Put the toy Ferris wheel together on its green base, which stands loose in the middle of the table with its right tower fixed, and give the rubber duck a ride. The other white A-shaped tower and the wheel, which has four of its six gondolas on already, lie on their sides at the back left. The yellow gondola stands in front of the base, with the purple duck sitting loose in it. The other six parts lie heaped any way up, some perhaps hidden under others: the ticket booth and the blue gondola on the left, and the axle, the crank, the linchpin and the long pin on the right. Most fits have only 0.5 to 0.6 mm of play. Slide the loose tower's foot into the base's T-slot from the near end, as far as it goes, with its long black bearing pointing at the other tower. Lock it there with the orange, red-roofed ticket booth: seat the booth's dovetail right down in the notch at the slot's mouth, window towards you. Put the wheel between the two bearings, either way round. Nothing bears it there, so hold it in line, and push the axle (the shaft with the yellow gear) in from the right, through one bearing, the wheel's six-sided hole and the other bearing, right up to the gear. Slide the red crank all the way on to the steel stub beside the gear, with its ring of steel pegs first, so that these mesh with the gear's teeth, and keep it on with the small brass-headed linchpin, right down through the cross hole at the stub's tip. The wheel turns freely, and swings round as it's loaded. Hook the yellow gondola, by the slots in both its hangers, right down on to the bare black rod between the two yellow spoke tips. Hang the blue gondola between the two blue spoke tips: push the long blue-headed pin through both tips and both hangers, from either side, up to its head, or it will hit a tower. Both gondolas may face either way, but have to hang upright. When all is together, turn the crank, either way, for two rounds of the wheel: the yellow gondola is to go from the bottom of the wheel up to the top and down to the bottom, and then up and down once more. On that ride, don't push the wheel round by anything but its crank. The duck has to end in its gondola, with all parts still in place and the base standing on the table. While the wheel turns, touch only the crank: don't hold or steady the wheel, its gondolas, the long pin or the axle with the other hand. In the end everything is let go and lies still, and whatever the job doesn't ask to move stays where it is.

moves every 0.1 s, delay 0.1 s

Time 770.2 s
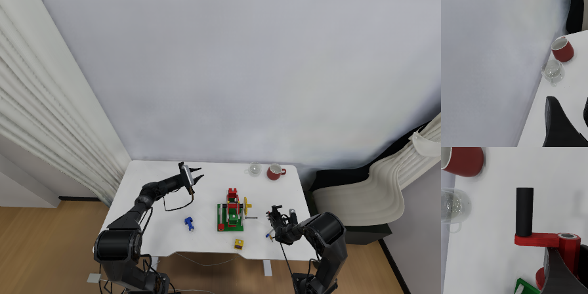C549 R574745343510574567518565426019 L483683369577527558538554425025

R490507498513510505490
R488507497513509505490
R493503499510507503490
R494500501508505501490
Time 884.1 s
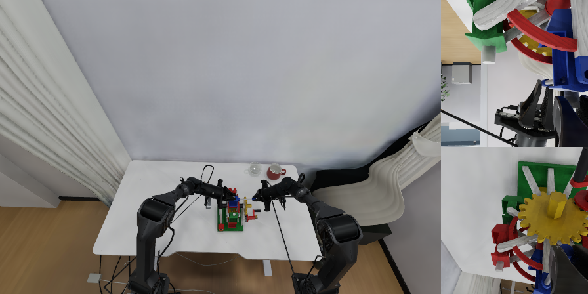C549 R548721353450585514501517401010 L523715353588548500500501600011

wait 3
R499501500
R498500500
R497501500
R497500500
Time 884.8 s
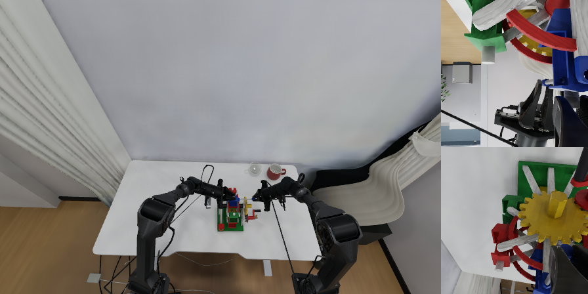C549 R547721353450585514501517401010 L523715353588548500500501600011

R497500500
R497501500
R498500500
R497500500
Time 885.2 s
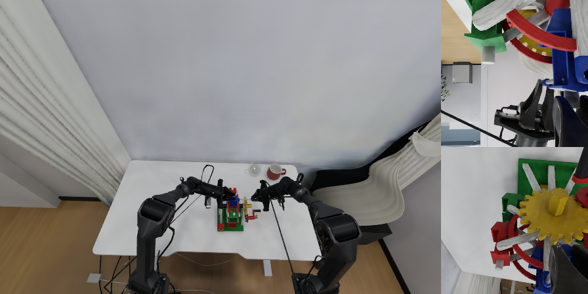C549 R546721353450585514501517401010 L523715353588548500500501600011

R496500500
R495500500
R495500500
R497500500
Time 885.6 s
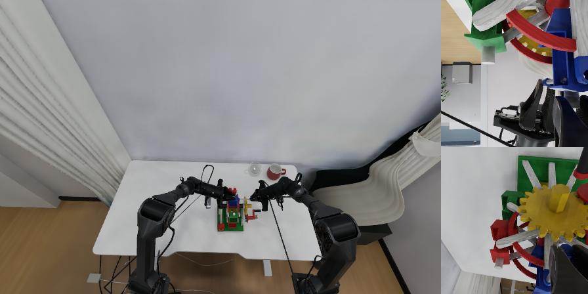C549 R544721353449585514500517401010 L523715353588548500500501600011

hold
hold
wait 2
R497500500
R494500500
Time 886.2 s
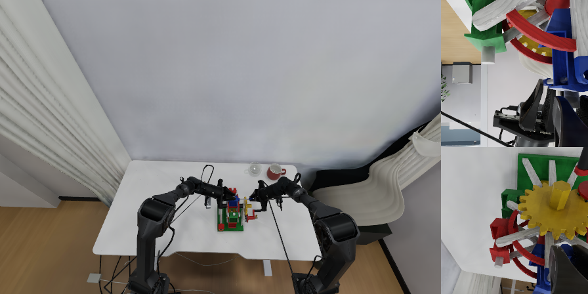C549 R544721353449585514500516401010 L523715353588548500500501600011

R492500501
R491500501
R491500500
R490500500
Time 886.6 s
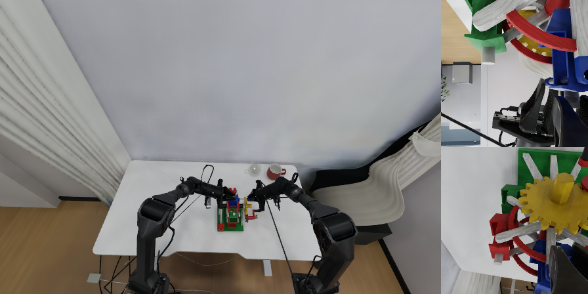C549 R541721353449585514500516401010 L523715353588548500500501600011

R490500500
R491500500
R494500501
R497500501
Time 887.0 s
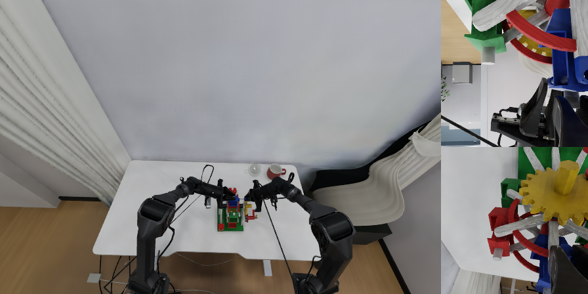C549 R537721353450585514500517401010 L523715353588548500500501600011

R498500500
R497500500
R497500500
R495500500
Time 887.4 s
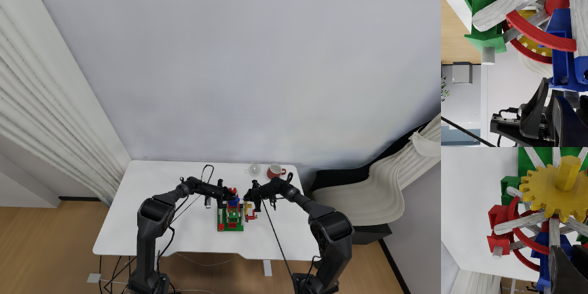C549 R536721353450585514500516401010 L523715353588548500500501600011

R493500500
R495500500
R497500501
hold
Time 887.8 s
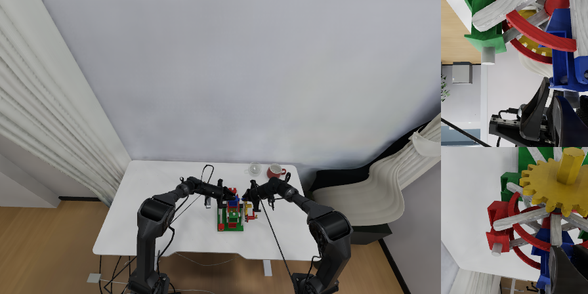C549 R534721353450585514501517401010 L523715353588548500500501600011

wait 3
R499500501
R497501500
R496500500
R495500500
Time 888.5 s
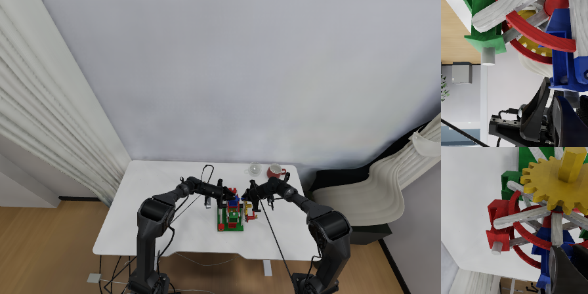C549 R534721354450585514501517401010 L523715354588548500500501600011

R495501500
R495501500
R496501501
R498501501
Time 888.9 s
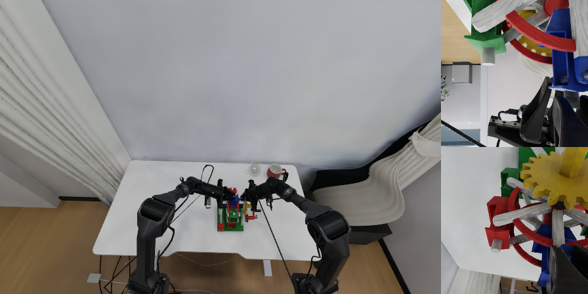C549 R532721354450585514501517401010 L523715354588548500500501600011

hold
hold
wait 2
R499501500501500500514 L500500499500500500514
R499501500501500500512 L500500499500500500514
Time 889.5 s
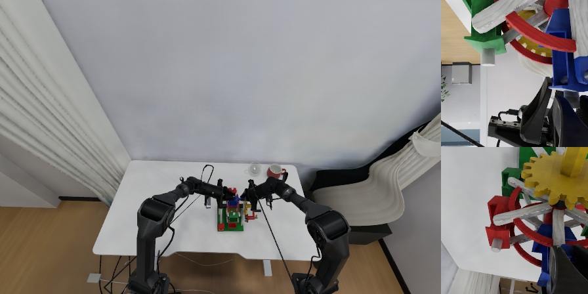C549 R532721354450586514501517401011 L523715354588548500500501600012

R499501500501500500509 L500500499500500500510
R501498499
R502497499
R502497499
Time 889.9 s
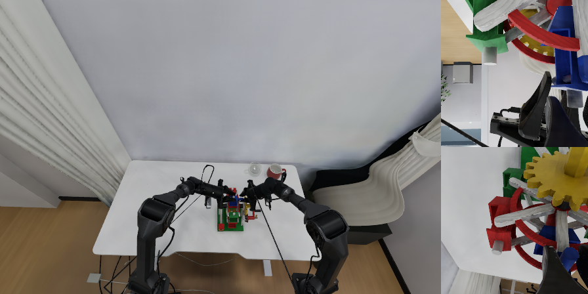C549 R531722354451586515501518402022 L523715353588548499500501600023

R502497498
R502497498
R502497498
R502497498
R502497498
R502497499
R501497499
R500496499
R500496499
R500496499
R508486497 L491494500
R515476495 L482489500
R526487495496499501500 L470490501500499502500
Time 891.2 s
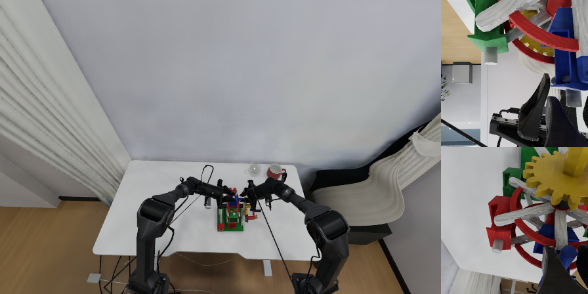C549 R532720354450585516501518402022 L522714353588548500500501600023

R535503493492497501500 L462493503500499503500
R531511493491496501500 L468497501499500503500
R528520492491495504500 L469503502499500504500
R526527492490495506500 L469508502499499505500
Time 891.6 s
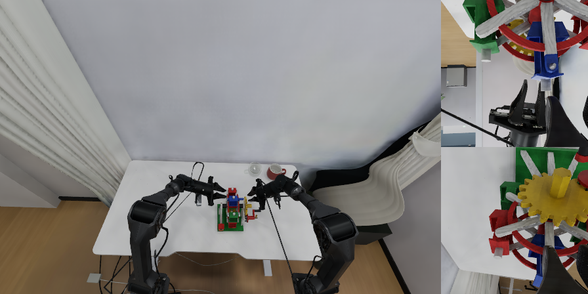C549 R542719353449585511501513401022 L510712356586550503496500600023

R528533492489495508500 L465512504499499506500
R520526493492496507500 L473510503500499505500
R521524492493497510500 L471510502500499505500
R522523492494498513500 L469511501499499505500
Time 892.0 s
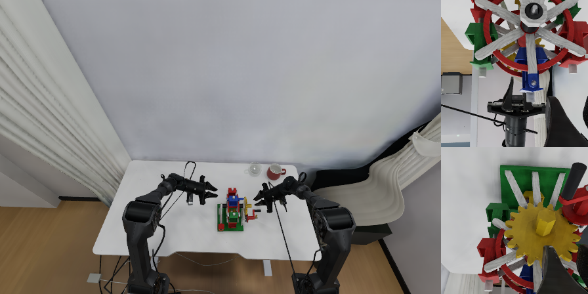C549 R551728352443582501504504400022 L500715358583555506493500600023

R523523492494499514500 L468511501499499505500
R518519493495499512500 L473509500500499505500
R513513494497499511500 L478508498500500504500
R510508494499499510500 L482507497500500503500
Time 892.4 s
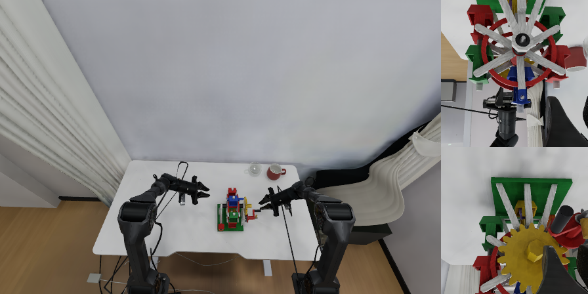C549 R558736350433574498503500400022 L490718360580559508489501599023

R508506495499500509500 L484506498500500503500
R506505495499500507500 L487505498
R504504495499500506500 L489504498500501502500
R504503495499500506500 L491504497
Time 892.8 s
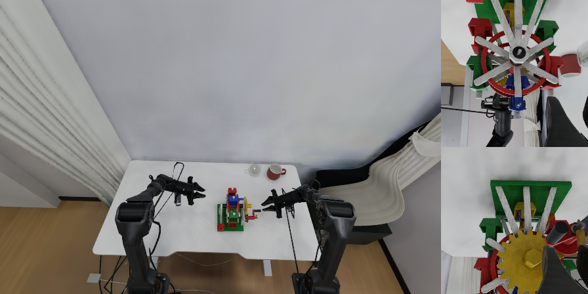C549 R561738350428570499503501400022 L485719360579561510487500599023

R504503496498500506500 L492503497499501502500
R504503496498500506500 L492503497
R503502496499500506500 L492503497
R501501496499500505500 L495502497
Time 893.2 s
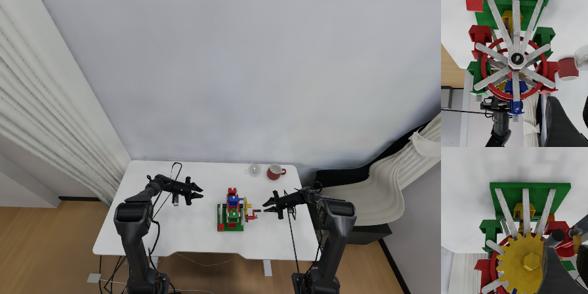C549 R563740349426567499502501400022 L482720360578562510487500599023

R499499496499500504500 L498502497
R498499496498499503500 L500501497
R498499496498499503500 L501501497
R498499496498499503500 L501501497
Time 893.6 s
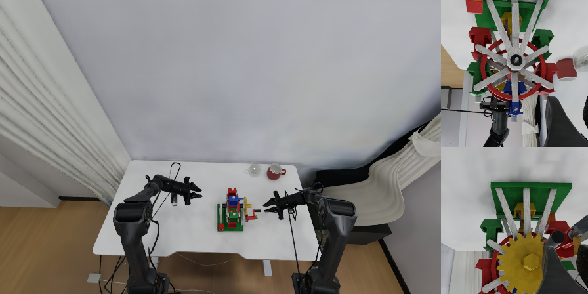C549 R563740349425566500501502400022 L481720360577562510486500599023

R499499497499499503500 L500502497
R499499497499500503500 L501501497
R499498497499500503500 L501501497
R499498497498500503500 L501502497
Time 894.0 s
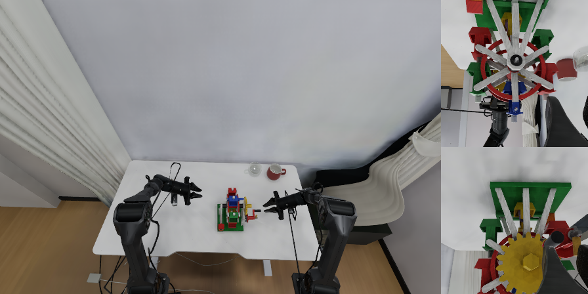C549 R563740349425566500502502400022 L481720360577562510486500599023

R499499497498499502500 L501501497
R499499497 L501501497
R498499497 L501501497
R499498497 L501501497
R492504497499499503508 L501502497
R487508496499499503508 L501501497
R484510497498499502500 L501501497
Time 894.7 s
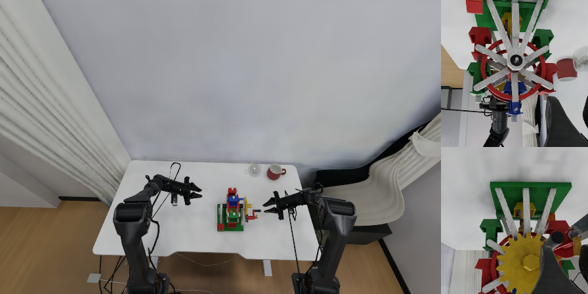C549 R563740349424565500501501400028 L481720360577562510486500599023

R488508497 L501501497
R490507498 L501501497
R491507499 L501501497
R491508499 L500501498
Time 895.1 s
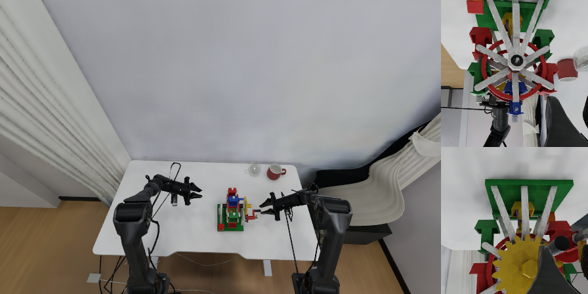C549 R559743349424565498502500400029 L481720360577562510487501599023

R494506498
R494506498
R493506498
R492507498
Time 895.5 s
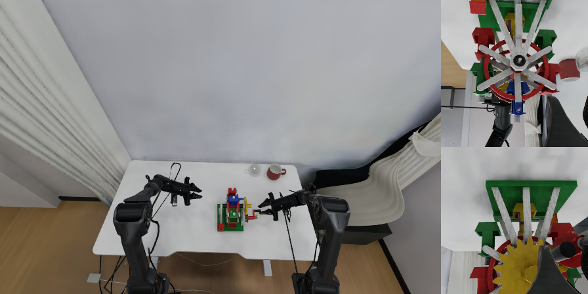C549 R557744349424565499502500400029 L481720360578563509488501599024

R493506497
R495505497
R497503498
R498503498
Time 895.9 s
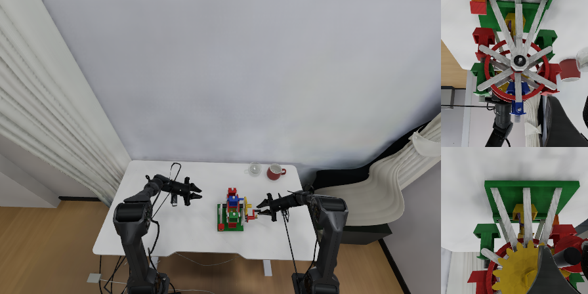C549 R556746349424565499502500400029 L481720359578563509488501599024

R499502498
R499502498
R499502498
R499502498
R499502498
R499501498
hold
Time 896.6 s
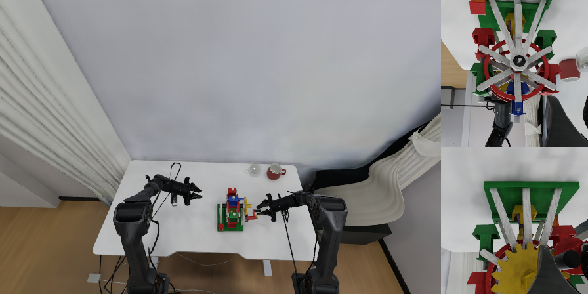C549 R555746348424565499502500400029 L481720360578563509488501599023

hold
hold
R499500499500500501471
R499500499500500501471
R499499500500500501486
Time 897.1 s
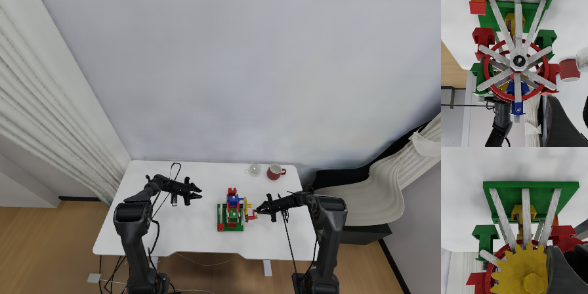C549 R555746348424564499502500400013 L481720360577563509488501599023

R499499499500500501488
R499499499499500501488
R499499499499500501488
hold
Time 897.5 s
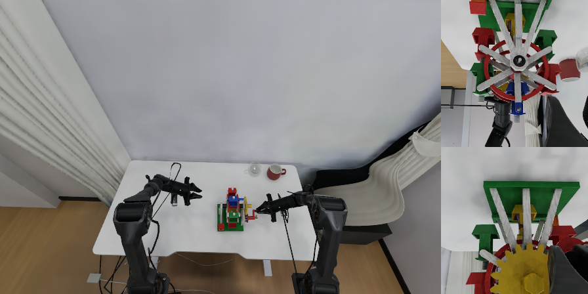C549 R555746348423564499502501400012 L481720360578563509488501599024

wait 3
R499503501
R499508503500500500490
R499514503
R500518502
R501520498
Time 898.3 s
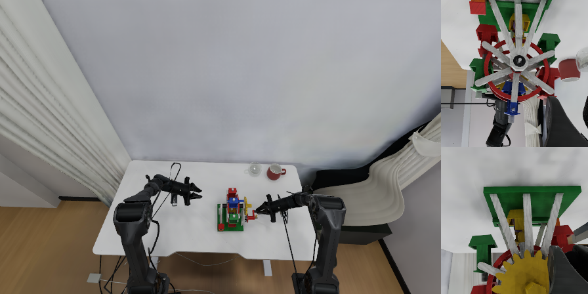C549 R555750349423564499501499400012 L481720360578563509488501599023

R502520495
R502518491
R502516487
R501512484
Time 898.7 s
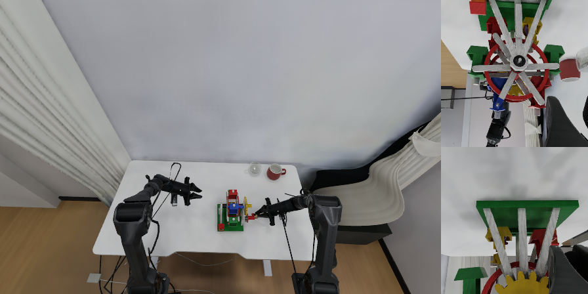C549 R555756346423564498502499400012 L481720360578563509488501599023

R501508483
R502504482
R502501481
R503496482
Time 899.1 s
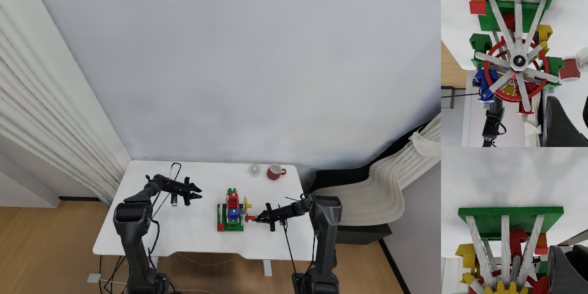C549 R555758340423563498502499400012 L481720360578563509488501599024

R503493482
R502488484
R501485486
R502482489
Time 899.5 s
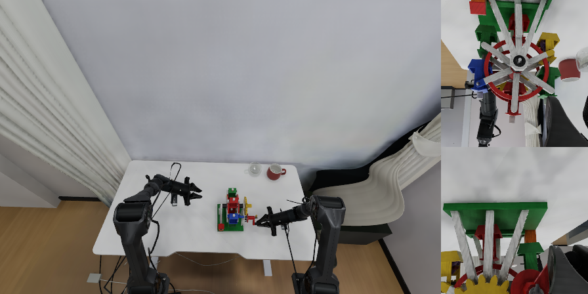C549 R555755334423563499501499400012 L481720360578563509488501599024

R502480493
R501478498
R500476502
R499476506
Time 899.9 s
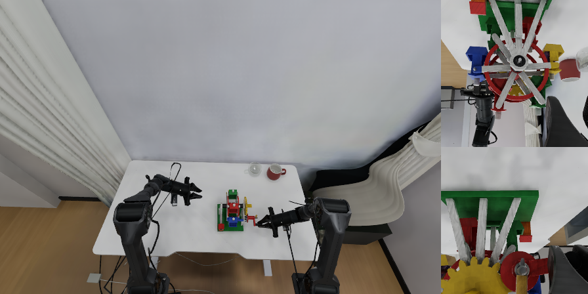C549 R556750332423564499501500400012 L481720360578563509488501599024

R498477509
R499480515
R499481519
R499485523
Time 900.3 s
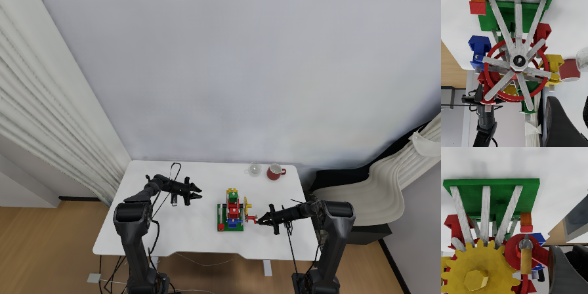C549 R556744333423564498501498400012 L481720360578563509488501599024

R498488526
R498494528
R498499529
R498506523
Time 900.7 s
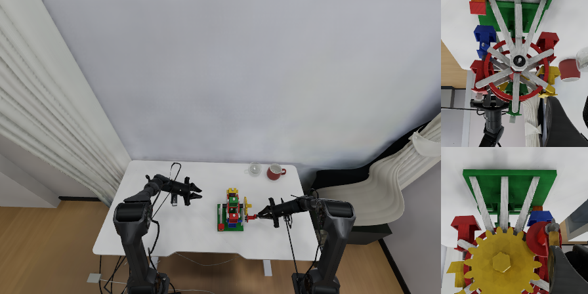C549 R556741341423564499501500400012 L481720360578563509488501599024

R498510518
R498513515
R499516513
R499518509
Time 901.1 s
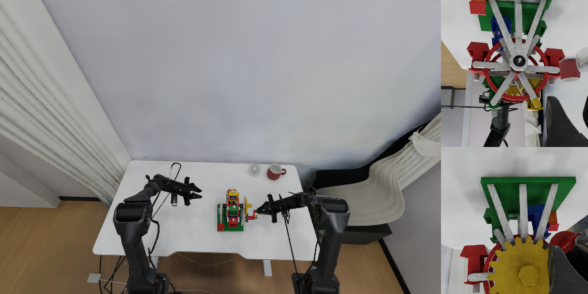C549 R556745347423564500500500400012 L481720360578563509488501599024

R499519506
R500520502
R500521498
R501519494
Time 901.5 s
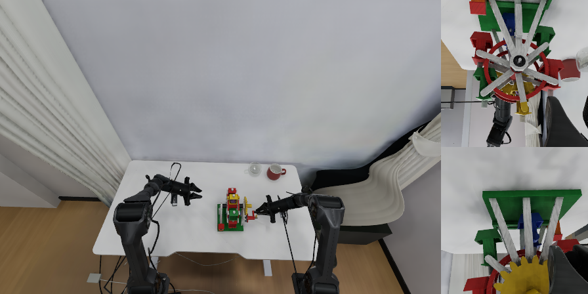C549 R555751348423564499501499400012 L481720360578563509488501599024

R502518491
R502515487
R502513484
R502508482
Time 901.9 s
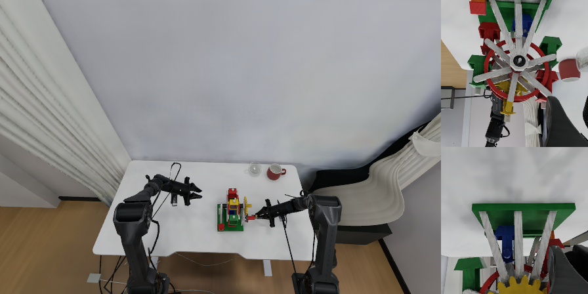C549 R555757344423564498502499400012 L481720360578563509488501599024

R502505481
R502500482
R503497483
R502497488
